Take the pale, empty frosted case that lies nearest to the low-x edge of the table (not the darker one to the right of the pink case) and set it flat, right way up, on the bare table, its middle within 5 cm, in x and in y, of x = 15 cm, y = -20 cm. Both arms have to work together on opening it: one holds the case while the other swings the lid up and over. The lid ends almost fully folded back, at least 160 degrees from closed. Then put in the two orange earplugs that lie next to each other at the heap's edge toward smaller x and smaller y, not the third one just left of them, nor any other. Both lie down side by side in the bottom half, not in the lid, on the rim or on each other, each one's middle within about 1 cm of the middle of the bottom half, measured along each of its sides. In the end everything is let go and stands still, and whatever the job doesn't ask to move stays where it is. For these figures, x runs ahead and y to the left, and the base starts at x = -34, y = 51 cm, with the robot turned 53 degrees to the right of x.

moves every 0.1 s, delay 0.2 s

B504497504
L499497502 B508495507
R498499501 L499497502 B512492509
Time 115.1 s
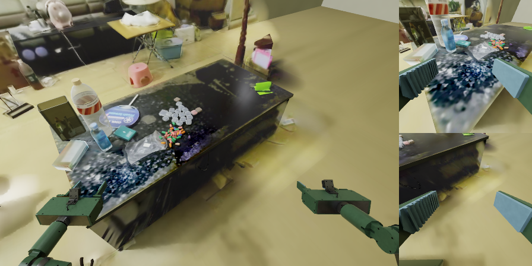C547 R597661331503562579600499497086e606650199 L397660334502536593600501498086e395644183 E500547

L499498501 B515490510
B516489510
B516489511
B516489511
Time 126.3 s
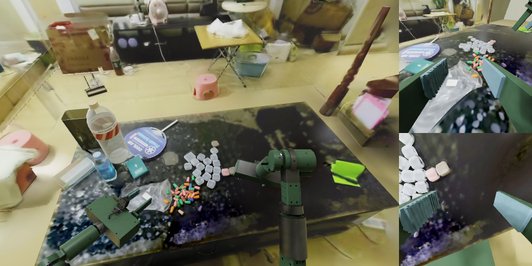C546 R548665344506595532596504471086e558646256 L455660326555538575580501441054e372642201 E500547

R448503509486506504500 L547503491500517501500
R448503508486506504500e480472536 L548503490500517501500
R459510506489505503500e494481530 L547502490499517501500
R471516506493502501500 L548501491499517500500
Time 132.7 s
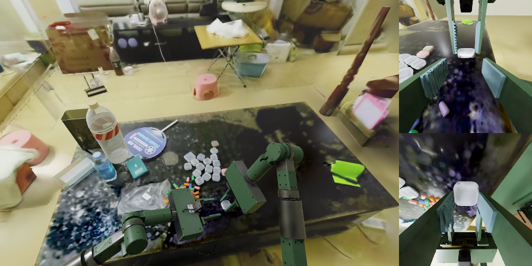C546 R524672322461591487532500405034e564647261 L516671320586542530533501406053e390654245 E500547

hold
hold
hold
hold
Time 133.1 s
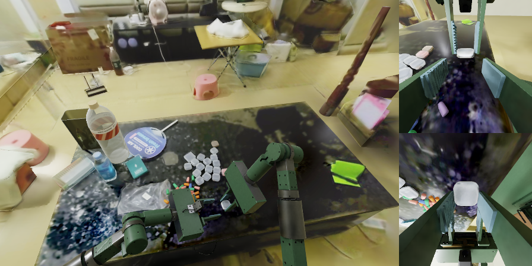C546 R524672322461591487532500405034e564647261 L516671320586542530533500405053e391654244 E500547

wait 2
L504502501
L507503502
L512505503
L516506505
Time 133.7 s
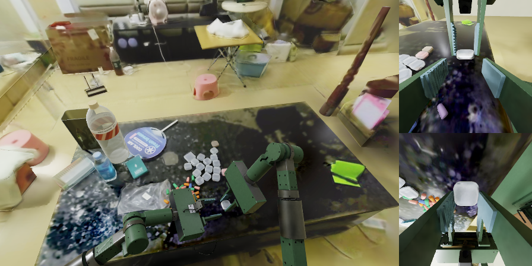C546 R524672322461591487532500405034e564647261 L517671320586542530533500405053e392654244 E500547

L516507506e522503499
L516507506e523502498
L513505505
L509504503
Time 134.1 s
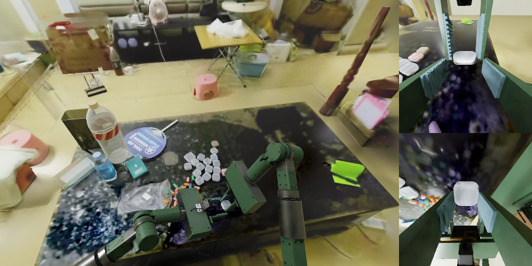C546 R524672322461591487532500405034e564647261 L523674322586542530532501405053e399655245 E500547

L504501501
hold
hold
hold
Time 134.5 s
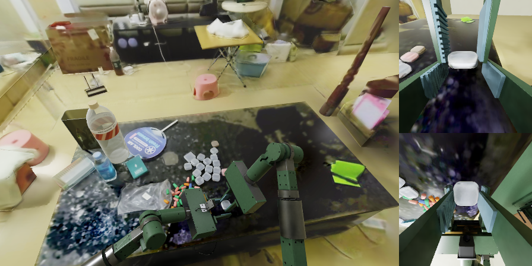C546 R524672322461591487532500405034e564647261 L526676323586542529533500405053e403655245 E500547

L500500501500500500492
L501499502500500500492
hold
hold
hold
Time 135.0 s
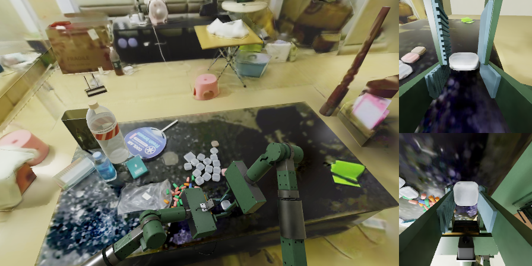C546 R524672322461591487532500405034e564647261 L527676323586542530533500405047e403655245 E500547

hold
L500501500500500500494
L499501500500500500494
hold
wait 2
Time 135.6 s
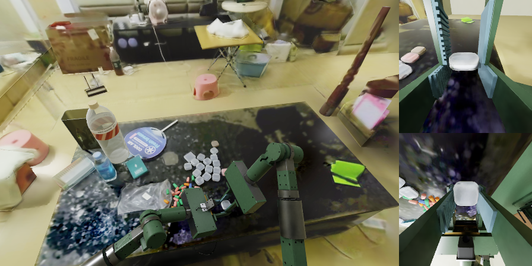C546 R524672322460591487532500405034e564647261 L527676323586542530533500405042e403655245 E500547

hold
R500500500500500500509 L500500500500500500483
L500500500500500500483
L500500500500500500491
L500501500500500500491
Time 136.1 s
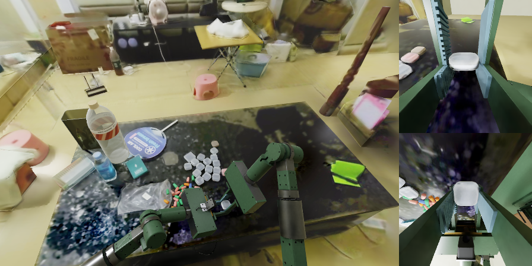C546 R524672322460591487532500405035e564647261 L527676323586542530533500405034e403655245 E500547

L500500500500500500491
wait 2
R503496501
R505492502
R505494502
R504497502e512502507
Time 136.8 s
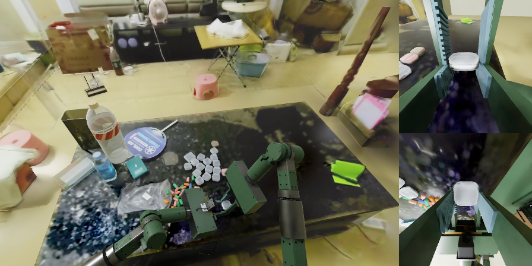C546 R525671322460591486532500405035e564647261 L527675323586541529532500405034e403655245 E500547

R506498502e516503508
R509498503 Le506501495
R510498504 Le507501494
R511499503
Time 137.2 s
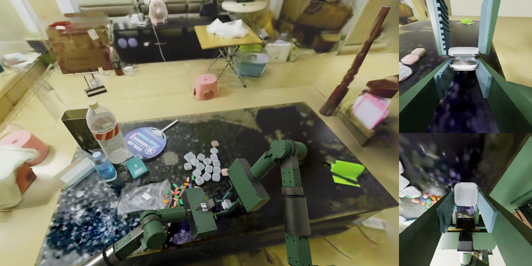C546 R527669322460591486532500405035e568647264 L527675323586541530532500405034e403655245 E500547

R511501504
R511504504e517502506
R510505503e519503505
R510506503
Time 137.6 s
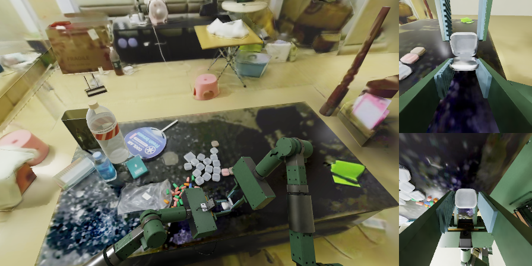C546 R531668324460591487532500405035e571647265 L527676323586542529532500405034e404655244 E500547

R509508503
R508509503
R506509502
R505510501e513503500 Le505501496
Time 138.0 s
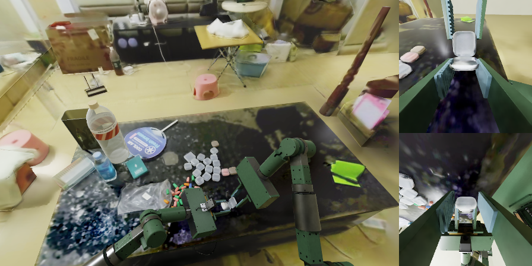C546 R535671326460591487532500405035e577648266 L527677323586543529532500405034e404655244 E500547

R503511501e514503500 Le506501495
R503512500
R500511500
R498510499
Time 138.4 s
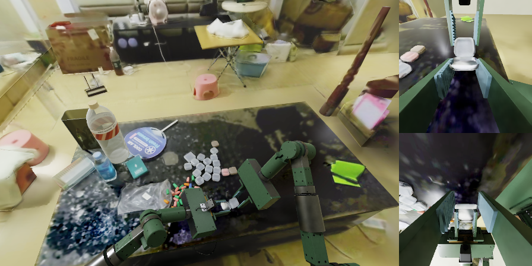C546 R537675326460591487532501405035e581649265 L526677323586543529532500405034e405655243 E500547

R496508498
R496507498e506501499
R496506498e507501500
R496505498
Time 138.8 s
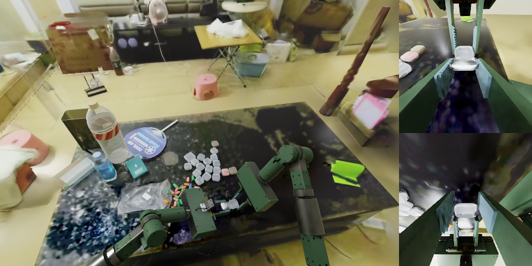C546 R536680326461591487531500405035e582650263 L526677323586543529532500405034e405655243 E500547

R497503499
R498502499
hold
hold
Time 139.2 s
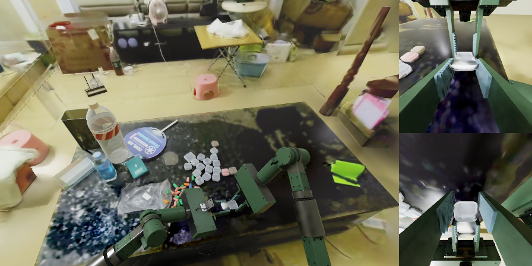C546 R535681326461591487532501405035e583650263 L526677323586543529532500405034e406655243 E500547

hold
hold
R500500500499500500490 L500500500500500500527
L500501500500500500527
R500500501500500500495 L500500500500500500514
